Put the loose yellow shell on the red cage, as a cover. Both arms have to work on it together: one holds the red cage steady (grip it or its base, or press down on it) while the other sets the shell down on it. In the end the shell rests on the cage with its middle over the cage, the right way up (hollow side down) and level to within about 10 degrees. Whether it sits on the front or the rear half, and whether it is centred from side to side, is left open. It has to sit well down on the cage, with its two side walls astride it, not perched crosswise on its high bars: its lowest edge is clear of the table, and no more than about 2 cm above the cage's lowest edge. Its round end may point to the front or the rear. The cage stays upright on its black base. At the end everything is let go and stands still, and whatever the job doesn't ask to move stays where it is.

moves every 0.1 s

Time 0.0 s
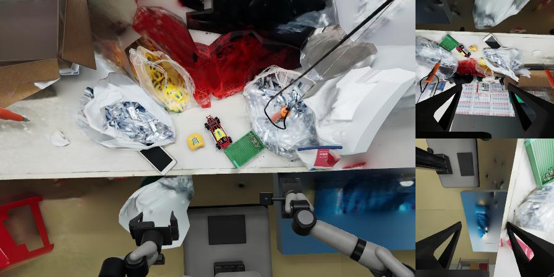C585 R573841227502600496498504600089e628752178 L464786219501582557400504496089e427784131

R494502504502503504468 L494509501500500494493
R488503509505506507468 L488517502501500489493
R479506513507511512481 L479534507501500481500
R474509515508515516500 L476544513502500475500
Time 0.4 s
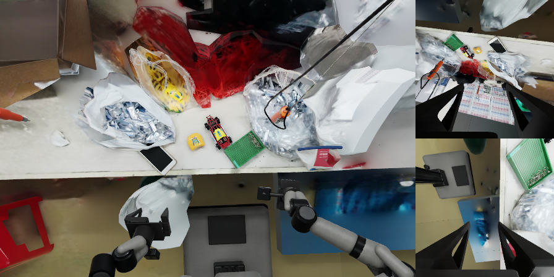C585 R567842233489599506510495599055e629756179 L459798221518581556403523496082e429791128

R473511516509516518500e501517503 L481550522502499475500e516548504
R472513514509516518500e500515503 L489544529504499478500e517548517
R473509520510516517500 L503539538502499485500
R471507522511515518500 L510535543500497490500
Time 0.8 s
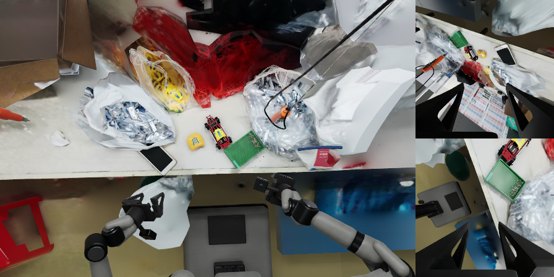C585 R557845240469592524535487593056e629764180 L456820233537575555412548494082e434805133

R471511518510516518500 L518532547497495497500
R473512518509517518500 L522530547494494501500
R472510519509516519500e494529504 L525527547492494508500
R473510519510516518500e492532503 L526525548491494512500
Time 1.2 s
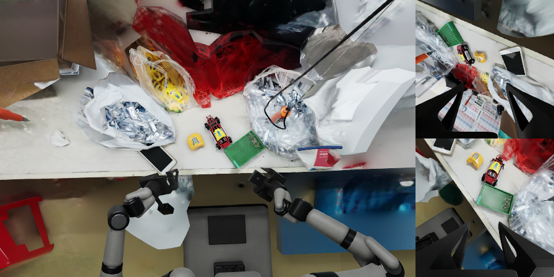C585 R547849249456577546558486580056e628777180 L468836251531581549413545480082e431803148

R474510520510516517500 L527522549492493516500
R471511518509516519500 L526519551493492519500
R473511520509517519500 L529517554495492521500
R474511520510517518500 L536515555495492520500
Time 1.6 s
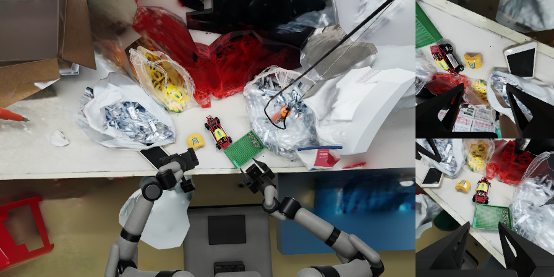C585 R537851259452556567578492562056e622797177 L478851268501593538407515466082e436801171

R473516512507514515500 L532516547496492516500
R472519506503510513500 L529518538497493512500
R482511514503506507500 L518516524499496506500
R489506518503503503500e474524494 L511515514
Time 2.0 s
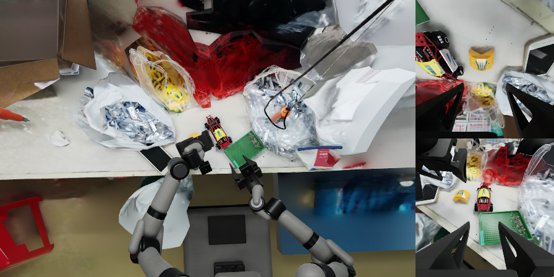C585 R529858263453547575585500553056e610816170 L487859280484593533409499458082e452806187

R494502510e483517493 L504506507
R495502501 L503502503
R497502497 L504498502
R498500499 L504498502
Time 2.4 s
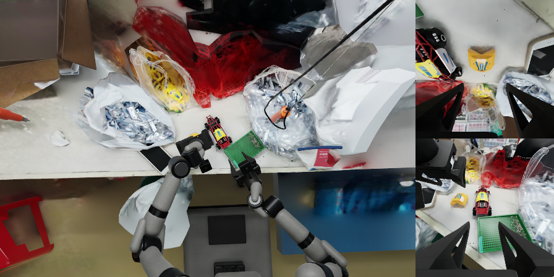C585 R528858265454546576586501552056e607820168 L486861281483593533410499457082e453807187

R498500500 L504498502
R498500500 L504498502
L503498502
L502499501
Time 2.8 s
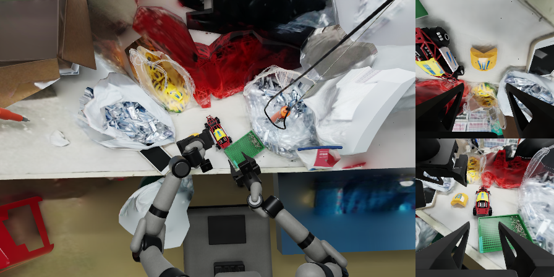C585 R528858265454546576585500552056e607820168 L487860282484593534409500458082e453807188

hold
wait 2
L501516500
L502531501500501500500
L502533499
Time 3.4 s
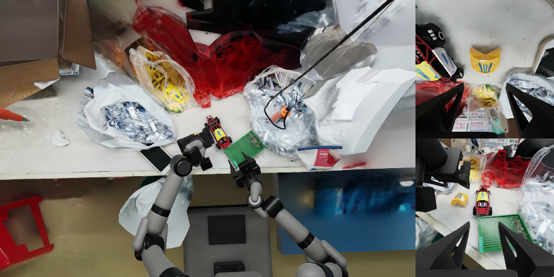C585 R528858265454546576585500552056e607820168 L487865284484592535409500459082e455808188

L502529497
L502522497
L501518497
L501513498
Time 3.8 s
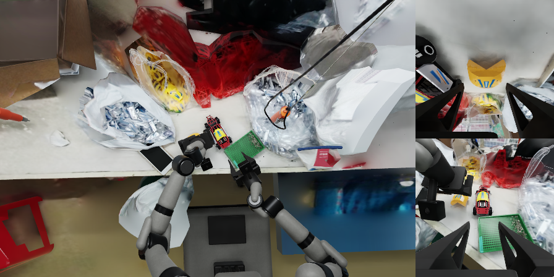C585 R528858265454546576585500552056e607820168 L488873283485592535409500460082e457810188

L500510498
L500506498499500500495
L500504498499500500495
L500502498499500500491
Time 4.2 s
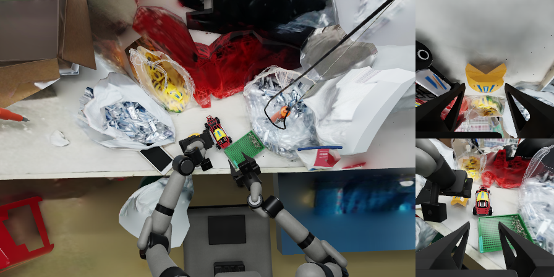C585 R528858265454546576585500552056e607820168 L488874283484593534409500459075e458810188

L500502498500500500491
L500502498500500500491
L500502499500500500491
L499502499500499500491
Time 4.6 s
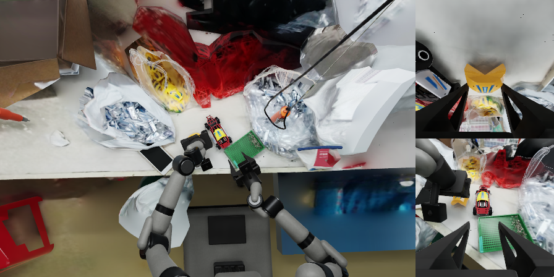C585 R528858265454546576585500552056e607820168 L488874283485593534409500460063e458810188

L499502499500499500491
L500502498499500500495
L500501499499500500495
L500501499500500500495
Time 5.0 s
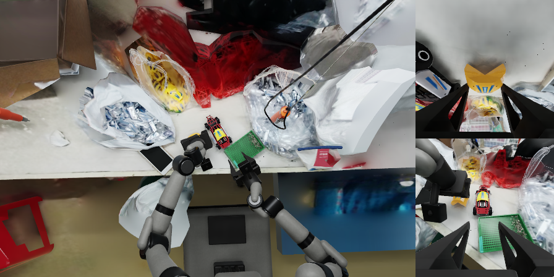C585 R528858265454546576585500552056e607820168 L488875283485593534408500460063e458810188

L500500499500500500506
L499501499
hold
hold
L499490500
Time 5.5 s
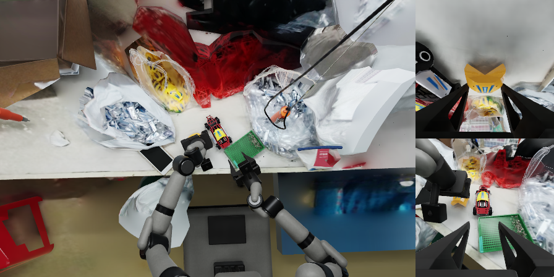C585 R528858265454546576585500552056e606820168 L488874283485593534408500460063e458810188

L499480500
Re492510489 L501462503500499500500
Re488513486 L499449507500498501500
R498499499 L508451517499497500500
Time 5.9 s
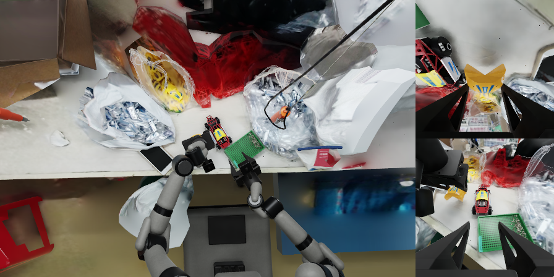C585 R528859265454546576585500552056e604823165 L490863282485594531409499458063e458808190

R498498500 L516454529499495499500
R498502506e483513490 L527470538498495498500
R494506510e474518490 L535482542498496498500e541468542
R490511511500502500500 L531496537499496498500e541468536
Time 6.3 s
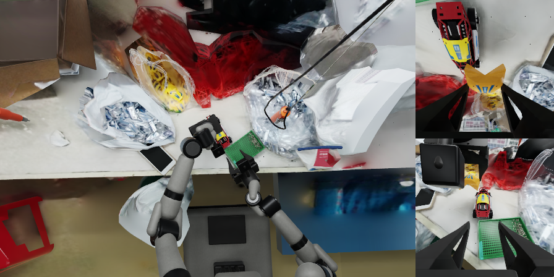C585 R525859267453545576585500552056e599826164 L497857295484596524413498451063e469800202

R489516512 L527502533501498498500
R493512512 L519506521
R495503512e478510497 L511505511
R498499508e482509493 L505498508
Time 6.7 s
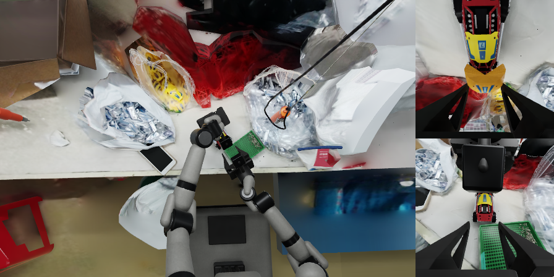C585 R522863272454545577586499552056e593829165 L503862300485596523413498450063e479793209

R501503502 L501495506
R502505498 L501492506
R504504499 L501492506
R504504499 L501492506
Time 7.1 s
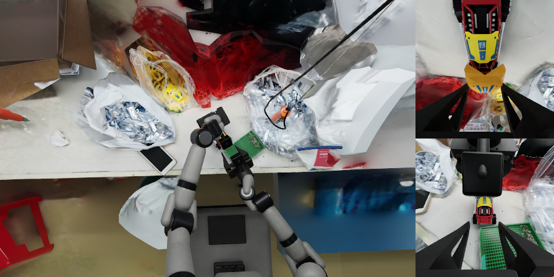C585 R521863272454545577586500552056e591830165 L503861301485596524413499450063e479793209

R503504499 L500494505
R503502499 L501496503
hold
hold
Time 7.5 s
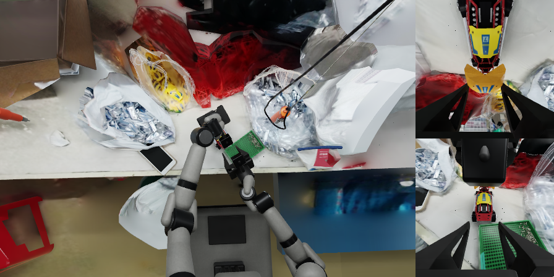C585 R522864271454546576586500551056e590830164 L504860302485596525413499450063e480792210

hold
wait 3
R495505507 L499505501
R491509514 L499509502
R490510515 L500509502
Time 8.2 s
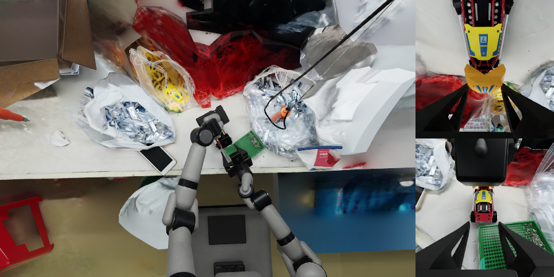C585 R521868274455547576586500551056e587831166 L503863302485596524414499450063e481791210

R490502515e484502509 L501506502
R492500511501499501500e486503505 L502501502
R496501508 L502499501
R499503503500500500495
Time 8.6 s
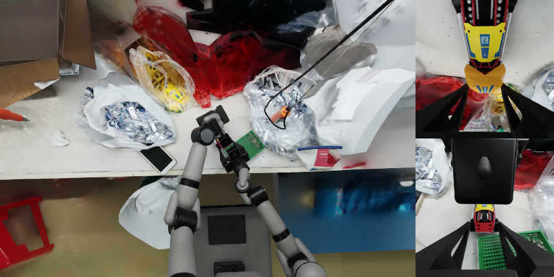C585 R518868277454546576586500552056e583831168 L503864303485596525414499450063e482790211

R500502501500499500495
R500499501500500500492
R500500501500500500492
R501500501500500500492
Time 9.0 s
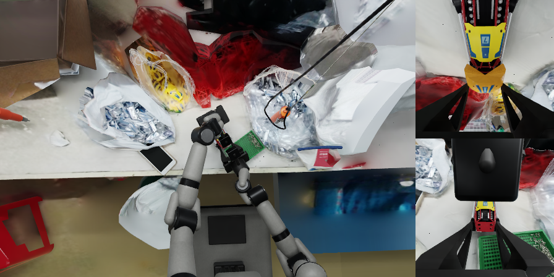C585 R518868277453546576585501552044e583831168 L503864303485596525413499450063e482790211

R501499502501500500492
R500499501500500500492
R500500501500500500492
R501500501500500500492
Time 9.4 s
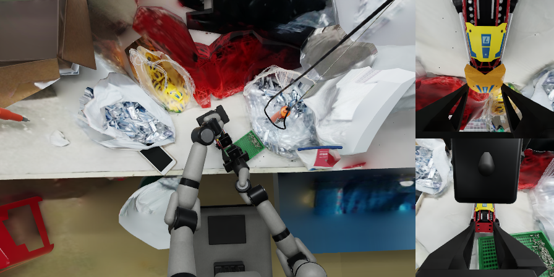C585 R518868278453546576585500552034e583831168 L503864303485596525413499450063e482790211

R501501500500500500492
R500501500500500500495
R500500500500500500495
R500501500500500500506
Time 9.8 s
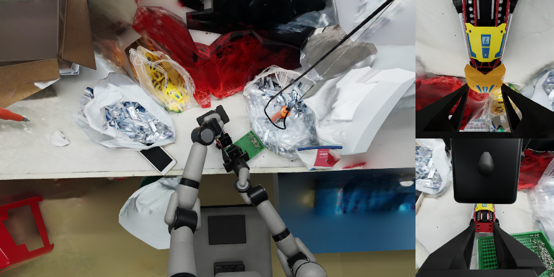C585 R518868278453546576585500552033e583831168 L503864303485596525413499450063e483790211

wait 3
L500504500500501500500
L501508500500502500500
L502510499
L503509498
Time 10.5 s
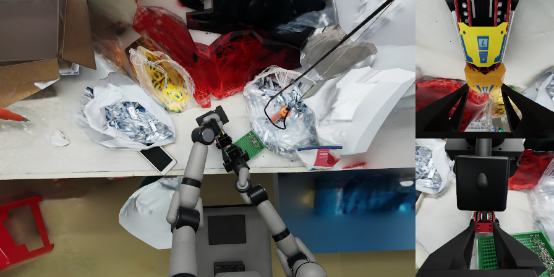C585 R518868278453546576585500552033e583831168 L503867303485596525413499451063e485789212

L503507499
L501506500
L501505499
L503504499
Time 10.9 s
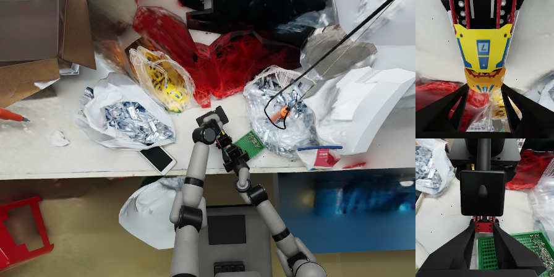C585 R518868278453546576585500552033e583831168 L503869303485596526413500451063e487788213

L502503499
L502503498
L501503498
L501503498
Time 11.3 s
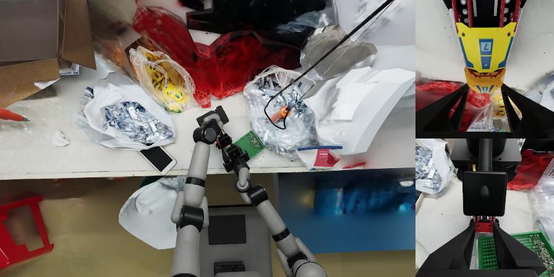C585 R518868278453546576585500552033e583831168 L503869303485595526413500451063e488787213

L501503498
L501503497
L501502498
hold
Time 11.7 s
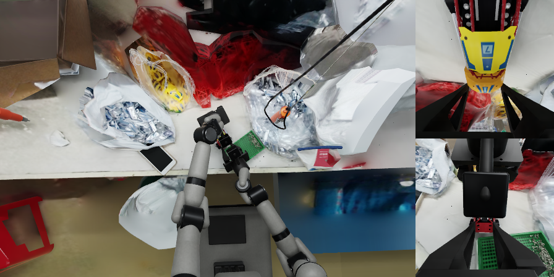C585 R518868278453545576585500552033e583831168 L504869303486596526412500452063e488787213

hold
hold
L498499500
L499500500500500500520
L499500500500500500520
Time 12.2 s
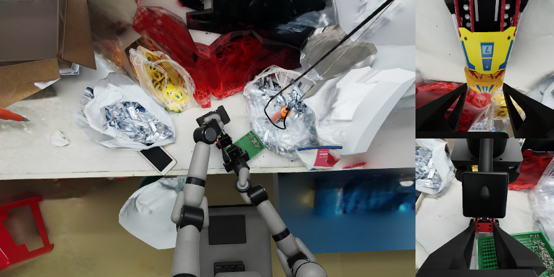C585 R518868278453545576585500552033e583831168 L504869303486596526413500452075e488787213

L499500500500500501513
hold
hold
hold
hold
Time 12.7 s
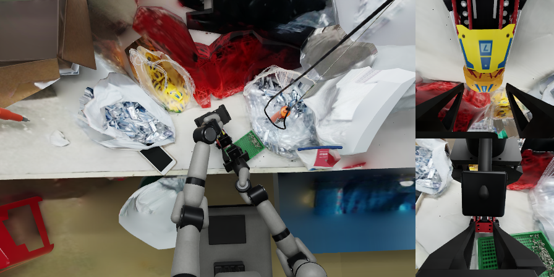C585 R518868278453545576585500552033e583831168 L503869303486596526413500451082e488787213

R500499500500500500529 L500495500
R500499500500500500529 L500490500
R502497497500500500519 L497481501
R504495493 L492474501
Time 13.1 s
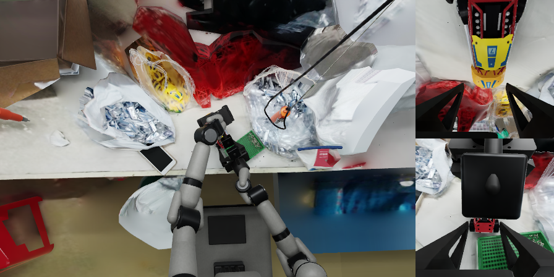C585 R518867278453545576585500552061e584831167 L506864302486596525412500453082e484788212

R510488484 L492471500
R514486475e512504473 L493472499
R515486475e511503472 L494477498
R513488477 L495481499
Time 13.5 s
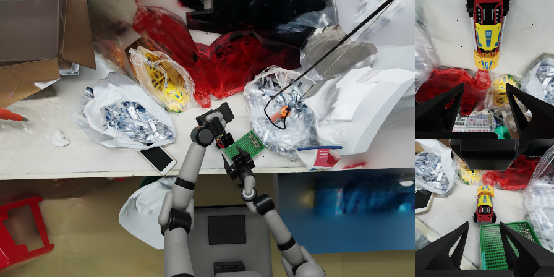C585 R523861269453545576585501552061e588832160 L505852303486596526412500452082e477789210

R510490483 L497486499
R508492489 L498490499e495503498
R504497494 L498496499
R502499497 L498499499
